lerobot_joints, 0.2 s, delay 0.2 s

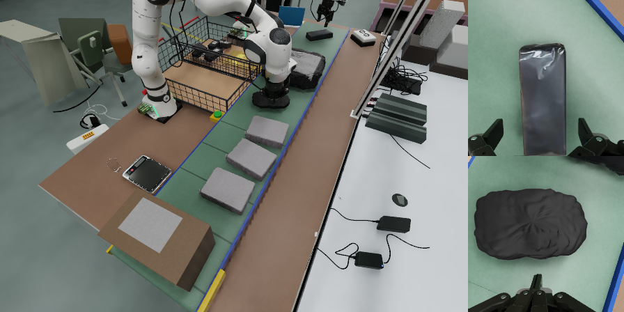R joints 41 21 -35 -105 31 120 -123, 607 -336 216, 0 31 -95, 89 43 14, 0. L joints 27 13 -23 -118 6 130 -45, 542 581 219, 0 0 -100, 75 -67 0, 90. Camera 879 -1129 872, -32 51 -80, 85 52 -1
{"right_j1.pos": 41.3, "right_j2.pos": 21.4, "right_j3.pos": -35.4, "right_j4.pos": -105.5, "right_j5.pos": 30.9, "right_j6.pos": 119.6, "right_j7.pos": -122.8, "right_grip.pos": 0, "left_j1.pos": 26.7, "left_j2.pos": 13.1, "left_j3.pos": -23.2, "left_j4.pos": -118.1, "left_j5.pos": 5.9, "left_j6.pos": 129.6, "left_j7.pos": -45.1, "left_grip.pos": 100}

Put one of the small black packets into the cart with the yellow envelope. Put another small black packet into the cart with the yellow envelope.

{"right_j1.pos": 41.3, "right_j2.pos": 21.4, "right_j3.pos": -35.4, "right_j4.pos": -105.5, "right_j5.pos": 30.9, "right_j6.pos": 119.6, "right_j7.pos": -122.8, "right_grip.pos": 0, "left_j1.pos": 26.6, "left_j2.pos": 13.3, "left_j3.pos": -23.0, "left_j4.pos": -117.5, "left_j5.pos": 5.9, "left_j6.pos": 129.3, "left_j7.pos": -45.1, "left_grip.pos": 100}
